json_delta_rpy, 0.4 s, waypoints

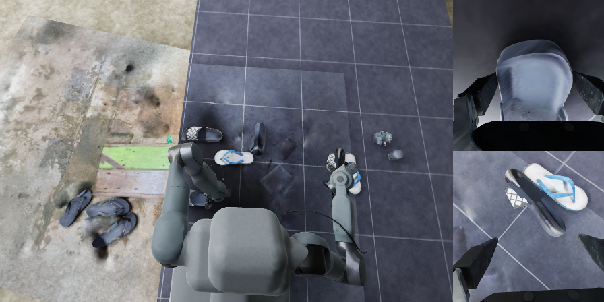R 379 -550 253, 31 -35 -88, -75 -67 0, 101. L 230 174 14, -4 28 -96, -100 -10 2, 87. Camera 70 49 1541, 30 1 -95, 5 -100 1

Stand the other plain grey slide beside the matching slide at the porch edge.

{"right": {"position": {"x": 0.0, "y": -0.3, "z": -0.2}, "grip": 0.96}, "left": {"position": {"x": -1.4, "y": -0.2, "z": -0.1}}}
